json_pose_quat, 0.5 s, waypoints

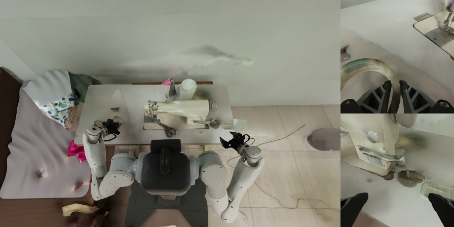R 260 -391 130, 75 35 -57, 42 -91 -1, 82. L 395 352 64, 61 -43 -67, -58 -82 0, 12. Camera -167 -18 1246, 48 -1 -88, -2 -100 -1
{"right": {"position": [0.260, -0.391, 0.130], "rotation": [0.102, -0.865, -0.188, -0.454], "gripper": 0.082}, "left": {"position": [0.395, 0.352, 0.064], "rotation": [0.125, 0.869, -0.277, 0.390], "gripper": 0.012}}

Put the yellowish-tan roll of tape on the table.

{"left": {"position": [0.331, 0.593, 0.057], "rotation": [0.005, 0.913, -0.008, 0.408], "gripper": 0.000}}
